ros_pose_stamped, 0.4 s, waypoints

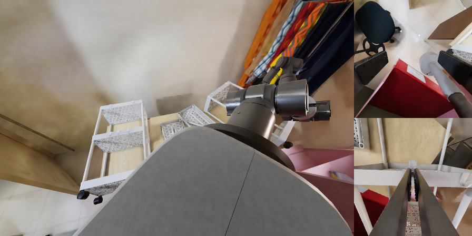R -1 -937 220, 8 -1 -100, -13 -99 0, 4. L 489 419 280, 5 -1 -100, 1 -100 1, 94. Base. Head -53 52. Camera 36 -49 843, 39 -51 -77, -80 -60 0
right_pose: {position: {x: -0.0015, y: -0.9369, z: 0.2200}, orientation: {x: 0.997, y: -0.065, z: 0.042, w: 0.004}}
right_gripper: {position: 0.0040}
left_pose: {position: {x: 0.4887, y: 0.4190, z: 0.2795}, orientation: {x: 1.000, y: 0.004, z: 0.023, w: 0.006}}
left_gripper: {position: 0.0937}
base: {forward: 0.0000, left: 0.0000, turn_left: 0.000}
head: {pan: -0.931, tilt: 0.900}

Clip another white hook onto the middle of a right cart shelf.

right_pose: {position: {x: -0.0087, y: -0.9362, z: 0.2192}, orientation: {x: 0.997, y: -0.064, z: 0.042, w: 0.004}}
right_gripper: {position: 0.0000}
